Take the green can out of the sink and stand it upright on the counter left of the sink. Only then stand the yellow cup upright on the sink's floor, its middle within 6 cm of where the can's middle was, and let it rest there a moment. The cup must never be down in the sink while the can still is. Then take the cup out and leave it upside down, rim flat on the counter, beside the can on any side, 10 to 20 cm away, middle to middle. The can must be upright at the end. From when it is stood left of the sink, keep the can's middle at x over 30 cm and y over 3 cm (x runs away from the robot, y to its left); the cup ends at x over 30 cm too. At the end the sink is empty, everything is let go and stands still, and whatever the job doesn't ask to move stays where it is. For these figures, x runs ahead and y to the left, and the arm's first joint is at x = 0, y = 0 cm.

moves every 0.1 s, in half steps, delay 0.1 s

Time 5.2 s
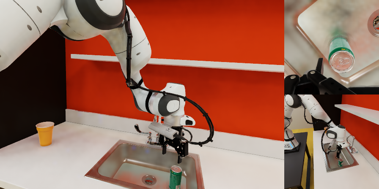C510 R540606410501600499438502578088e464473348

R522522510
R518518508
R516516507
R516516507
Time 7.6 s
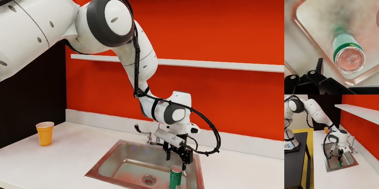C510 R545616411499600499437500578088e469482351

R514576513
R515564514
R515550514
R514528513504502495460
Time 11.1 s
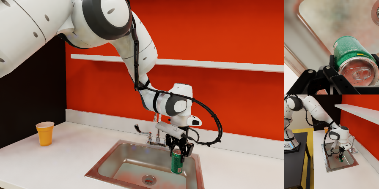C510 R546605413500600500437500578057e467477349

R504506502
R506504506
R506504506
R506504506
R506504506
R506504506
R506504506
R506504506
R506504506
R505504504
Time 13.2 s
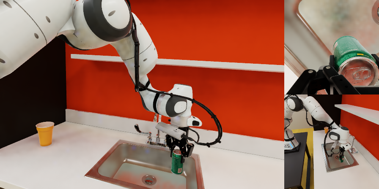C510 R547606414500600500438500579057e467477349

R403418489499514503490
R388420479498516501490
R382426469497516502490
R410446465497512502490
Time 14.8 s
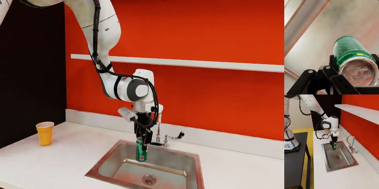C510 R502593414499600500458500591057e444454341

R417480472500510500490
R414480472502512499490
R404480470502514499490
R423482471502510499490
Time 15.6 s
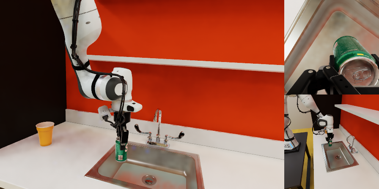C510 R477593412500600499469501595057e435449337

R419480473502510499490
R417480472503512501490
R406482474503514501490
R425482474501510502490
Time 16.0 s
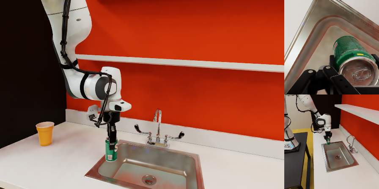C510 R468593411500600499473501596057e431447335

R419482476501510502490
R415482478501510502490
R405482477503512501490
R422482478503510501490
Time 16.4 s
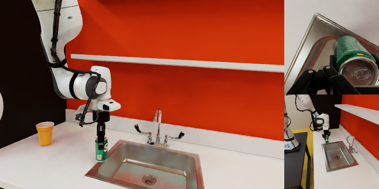C510 R456592411500600499478501598057e428445333

R420482477503510501490
R417482477501512502490
R407482476500512500490
R427482478500510500490
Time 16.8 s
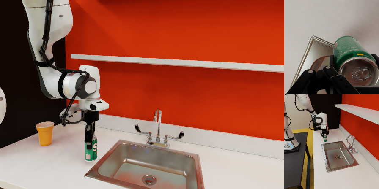C510 R445592410500600499483501599057e425444331

R421484476503510501490
R420486477503510501490
R410488476503512501490
R429488477501508502490
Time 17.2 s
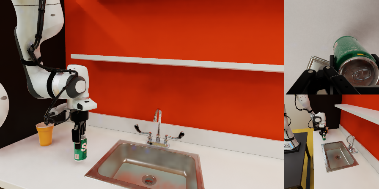C510 R431593409500600500489500599057e422444330

R434498478501508502490
R446508478
R451514480
R454518481
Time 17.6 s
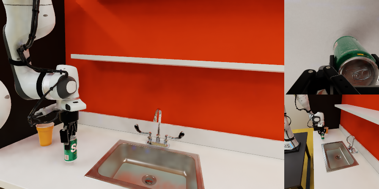C510 R422594408500600500492500600057e420444330

R466516485500504500490
R479520487
R487522489
R494522490
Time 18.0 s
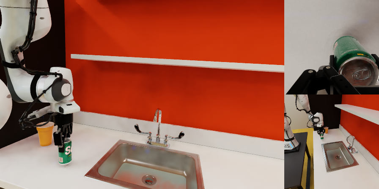C510 R418597407500600500493500600057e418444332

R494522490
R495520491
R493520492
R493518492
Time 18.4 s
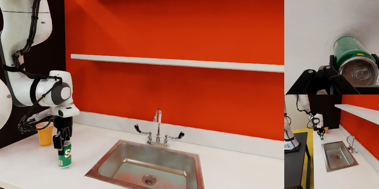C510 R418600407500600500493500600057e418446334

R493512492
R494506494
R493506492
R493506492
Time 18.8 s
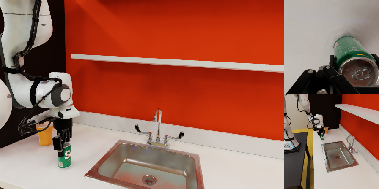C510 R418601407500600500493500600057e418446335

R493506492
R493506492
R493506492
R495506491
R495506491498500501531
R495506491498500501531
R495506491498500501531
R499504494500500500523
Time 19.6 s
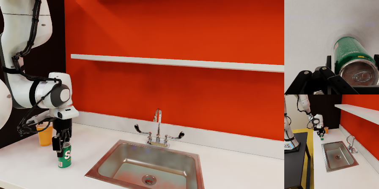C510 R417601407500600500493500600070e418446335

R501498497500500500513
R504496500
R503494501
R503494501
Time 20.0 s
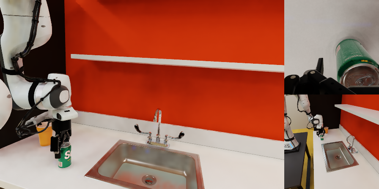C510 R417602406500600500493500600088e417446336

R503494501
R503494501
R503494501
R503494501
R503494501
R503478501
R502462499
R499428498
R497400495
R468392516501494502500
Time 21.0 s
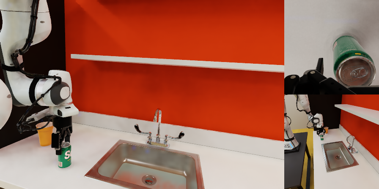C510 R417595407500600501494499600088e418444330

R441394537505490501500
R422428548505488501460
R413462553504486500460
R414490555503488501460
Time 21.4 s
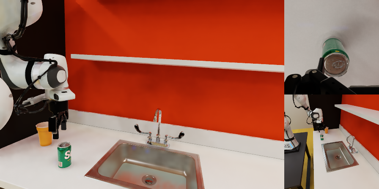C510 R408581414498600506488494599074e417441322

R439506542500492500466
R439514547500492500476
R436518553502490499487
R425516562503490501500
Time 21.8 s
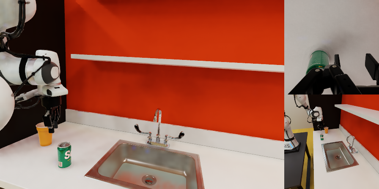C510 R399579419497600508483491598040e415442324

R438518552502492499500
R436518556503492501500
R431520561504490500500
R427518566504490500500
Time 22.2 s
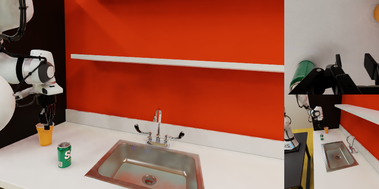C510 R391579425496599510479489597040e413443328

R438520557504492500500
R445522553503492498500
R454522548503492498500
R459520545503494498500
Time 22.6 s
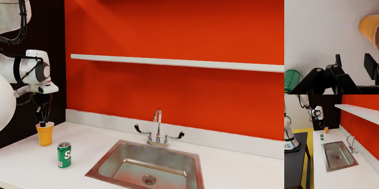C510 R382578432495599513475486596040e410445332

R463520540503494498500
R469522534
R473522530
R477522528501496497500
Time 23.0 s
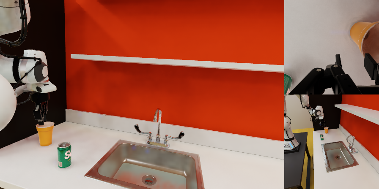C510 R377578436494599514473485595040e409447335

R477522525
R477522525501496497500
R479522524
R483522519
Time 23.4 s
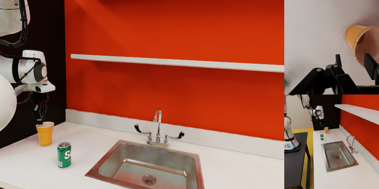C510 R375578438494599515471484594040e408448336

R489522513
R493522511
R494522510
R495522507
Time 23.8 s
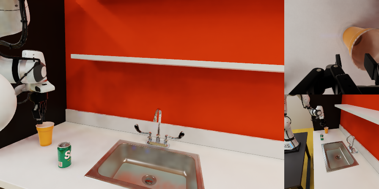C510 R374578439494599515471483594040e408448337

R495522507
R495520507
R497514506
R501508506
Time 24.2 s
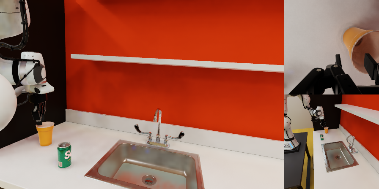C510 R373580440495599515470484594040e407449339

R504500502
R504496500
R503494498
R501496497
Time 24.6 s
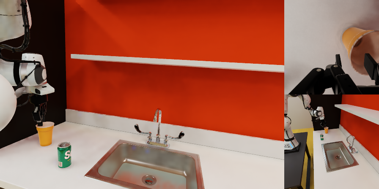C510 R373581441495599515471484594040e407450340

R500496496
R500496496
R501496495
R502496496
R502496496
R502496496
R502496496
R502496496
R502498496
R503500494
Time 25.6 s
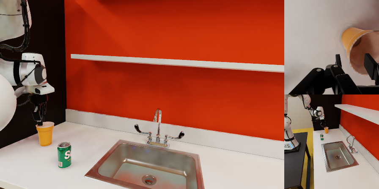C510 R373581441495599515470484594040e407450340

R503500494
R501502495
R501500497
hold
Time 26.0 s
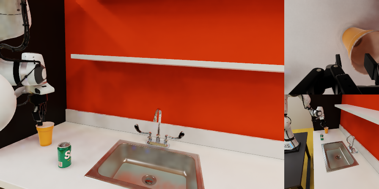C510 R373581440495599515470484594040e407450340

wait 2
R501512502
R500522504
R501542509
R498560517
R497572523
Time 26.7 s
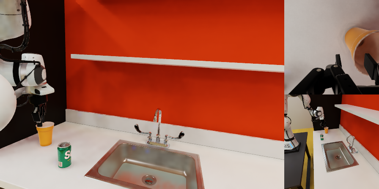C510 R373583439495599514470486594040e407451341

R497578530
R498570532
R497558534
R496540533505500501460
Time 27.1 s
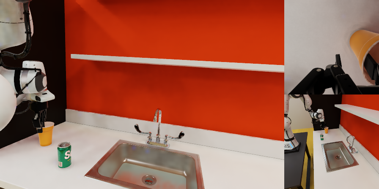C510 R374591439495599513470486594040e406453345

R495526531505498501460
R496518528504498500463
R496514528504498500473
R496514525504500500484
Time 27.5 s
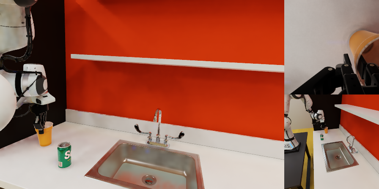C510 R373592440495599514470486594007e405455346

R497516523504500500493
R499520514502500499495
R497520511502500499495
R498520508500500500495
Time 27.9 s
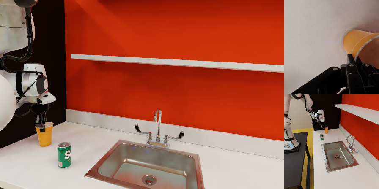C510 R373592442495599515470484594005e405455347

R499518505
R499518503
R498518501
R499518498
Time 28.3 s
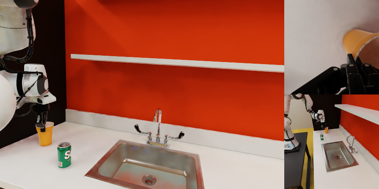C510 R373592443495599516470483594005e405455347

R499500498
R498482497
R498460497
R500440496
R500440496
R499446491
R501458486
R500468484
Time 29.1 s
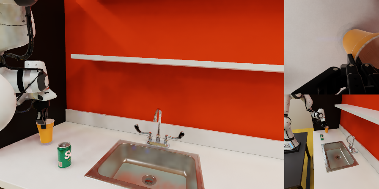C510 R373588445495599516470483594005e406454346

R500474484
R498476485
R499482487
R497490488
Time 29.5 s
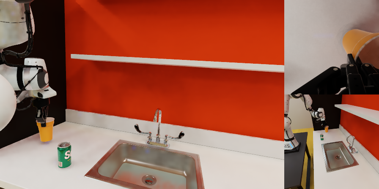C510 R373585444496599515470484594005e406453344

R497498490
R497502495
R497504499
R497504502
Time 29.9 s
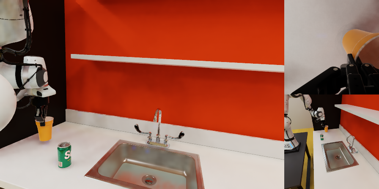C510 R373584442495599515470484594005e406452343

R498502504
R499502505
R499502505
R499502505
R499502505
R500502504
R499502505
R499502505
R499502505
R499502505
R500502504
R500502504
R499502503
R518502499
R535502496500504500495
R563502489
R586502480500508500495
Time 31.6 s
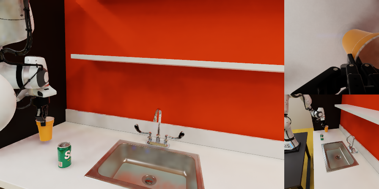C510 R375584443495599515471484594005e407452343

R584500474500506500495
R592492467502508499495
R593486462502508499495
R598482457502508499495
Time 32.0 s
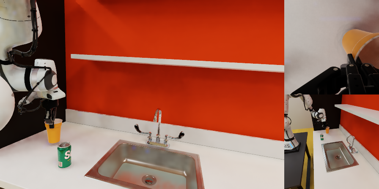C510 R386586442495599515474484595005e411451343

R576482460
R579482461500506500495
R581482460500506500495
R592484460500508500495
